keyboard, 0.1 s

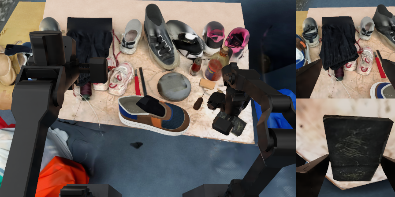R 323 786 302, 22 96 -17, 61 0 80, 70. L -186 514 366, 0 64 77, 100 2 -1, 85. Camera 803, 2 89 45, 100 -2 0

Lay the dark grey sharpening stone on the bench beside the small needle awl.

R> r1 z14
